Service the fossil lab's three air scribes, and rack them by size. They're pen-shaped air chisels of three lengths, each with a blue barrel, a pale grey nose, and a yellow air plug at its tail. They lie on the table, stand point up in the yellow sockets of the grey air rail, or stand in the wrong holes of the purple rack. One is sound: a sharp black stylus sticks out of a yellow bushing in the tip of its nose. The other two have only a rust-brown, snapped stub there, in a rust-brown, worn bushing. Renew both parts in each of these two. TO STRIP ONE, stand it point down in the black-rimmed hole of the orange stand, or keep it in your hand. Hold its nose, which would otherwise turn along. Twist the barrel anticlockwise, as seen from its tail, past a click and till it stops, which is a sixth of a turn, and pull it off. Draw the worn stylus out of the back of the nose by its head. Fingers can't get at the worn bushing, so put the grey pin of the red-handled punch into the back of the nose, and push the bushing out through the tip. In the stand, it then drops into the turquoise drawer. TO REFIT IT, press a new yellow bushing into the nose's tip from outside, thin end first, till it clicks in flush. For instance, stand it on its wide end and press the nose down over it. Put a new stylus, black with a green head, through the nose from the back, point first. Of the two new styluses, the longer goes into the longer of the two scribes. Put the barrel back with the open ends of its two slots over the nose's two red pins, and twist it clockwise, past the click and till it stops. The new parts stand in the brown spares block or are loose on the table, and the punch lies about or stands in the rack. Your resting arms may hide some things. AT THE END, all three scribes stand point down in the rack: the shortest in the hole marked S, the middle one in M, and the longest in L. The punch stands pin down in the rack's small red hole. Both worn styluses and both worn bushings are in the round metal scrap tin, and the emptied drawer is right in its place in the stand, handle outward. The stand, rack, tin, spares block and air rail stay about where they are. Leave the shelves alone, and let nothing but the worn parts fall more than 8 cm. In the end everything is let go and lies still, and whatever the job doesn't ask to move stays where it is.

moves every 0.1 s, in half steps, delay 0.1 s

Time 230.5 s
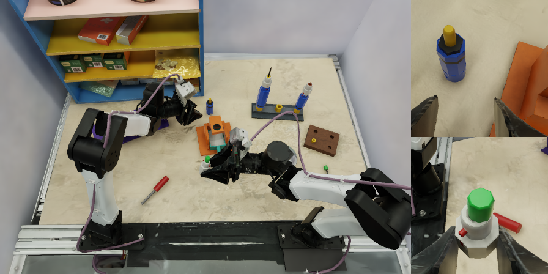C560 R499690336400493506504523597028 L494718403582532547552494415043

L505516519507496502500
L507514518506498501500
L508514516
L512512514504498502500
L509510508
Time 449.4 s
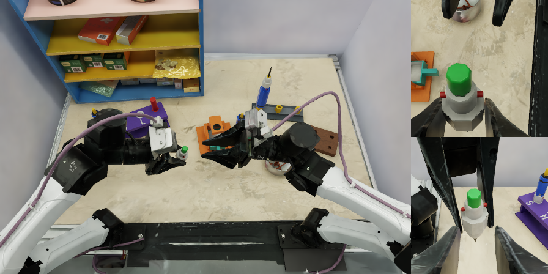C560 R501652333402483508508499600026 L487662329591536523521508403028

R554574565478554480507
R542566556480544483506
R543564558484542484505
R546560561487540487500
R546560558489538491500
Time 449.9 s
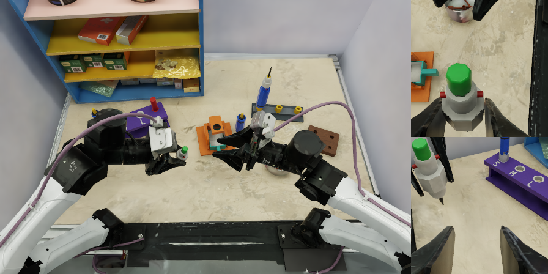C560 R509662340406495533533508594036 L487662329591536522521508403028

R547562560489538491500
R546560558491538492500
R547560560492538494500
R547562562494538492508
R547560562495538494508
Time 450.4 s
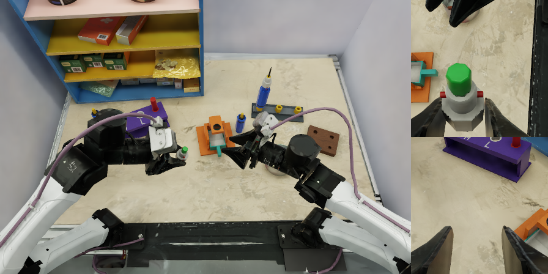C560 R516677349415507553553511584038 L487662329591536522521508402028

R544554565496538495506
R532532551500528500500
R529530554501528502500
R529530557501530502500
R533542564501534502500
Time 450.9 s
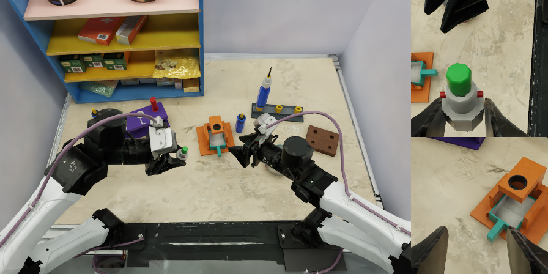C560 R523690357427517566568511572045 L487662329591536522521508402028

R527530551501528502500
R528526552503530503505
R527520558504532505505
R529532567503536503500
R532548570498540501500
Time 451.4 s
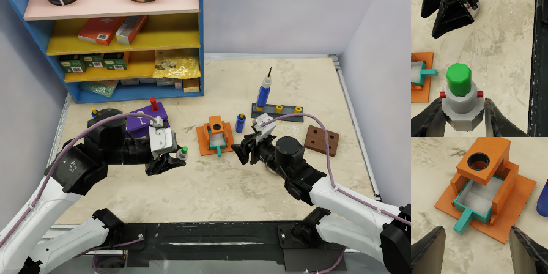C560 R528702364440524576579508560049 L487662329591536522521508402028

R532546570498542501500
R528534568503540503500
R524524566504540505500
R520512561506538508500
R513500557508536509500
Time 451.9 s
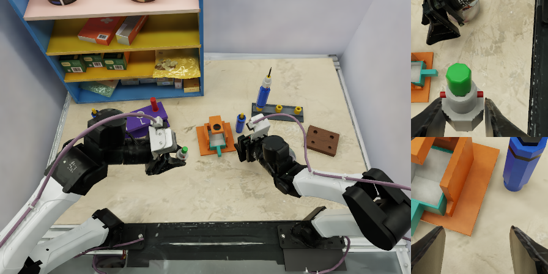C560 R533718372459536584590504543050 L487662329591536522521508402028

R506486555511532509500
R500468550513526513500
R493460550513524513500
R487458547512522514500
R486464546510522512500
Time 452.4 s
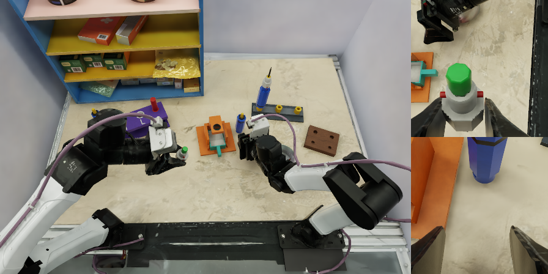C560 R536724377473539588596500529050 L487662329591536522521508402028

R488472541508522509500
R490476537506522508500
R490478537506522508500
R491478533505520509500
R493480526505516509500
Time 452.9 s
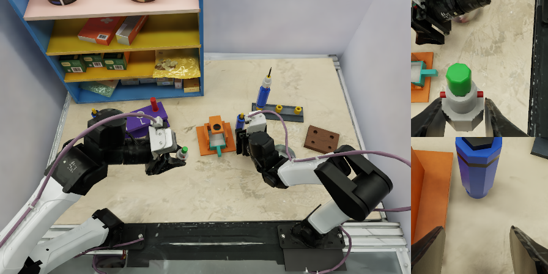C560 R535724381482538590598499520050 L487662329591536522521508402028

R492478522505510509500
R491476520505508509500
R488474520505506509500
R488474520505506509500
R490476516505504509500
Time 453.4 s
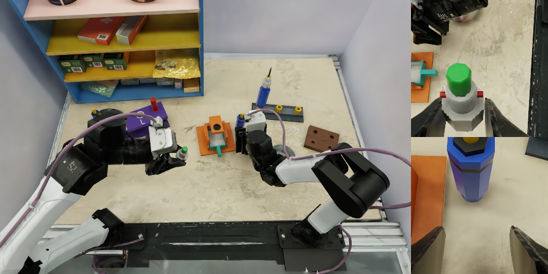C560 R535723382485538591599499516050 L487662329591536522521508402028

R495488509504504505500
hold
hold
R498496501
R496494501
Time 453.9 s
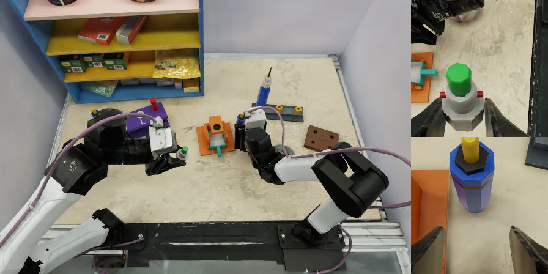C560 R535722384487537592599501514050 L487662329591536522521508402028

R496494501
R496496501
R498496501
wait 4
R498500520503498503500
R497504537
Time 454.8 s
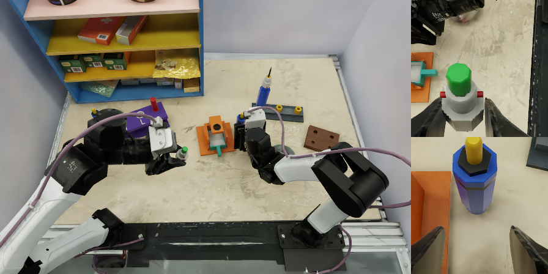C560 R534721384486536592599502514050 L487662329591536522521508402028

R496506539
R496510539
R494510531
R495510528
R495510519
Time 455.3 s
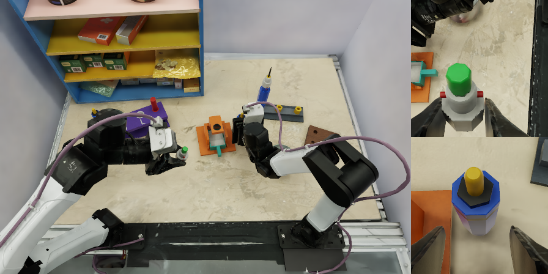C560 R533723390486535593599504513050 L487662329591536522521508402028

R498508517
R498508517
R498508520
R498510520
R500510518
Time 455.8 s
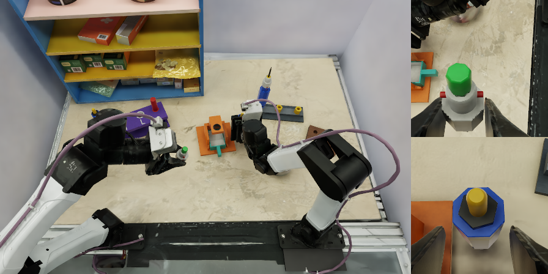C560 R532724393486535593599504514050 L487662329591536522521508402028

R500508513
R502506509
R503506503
R503506503
R503506503
R503506503
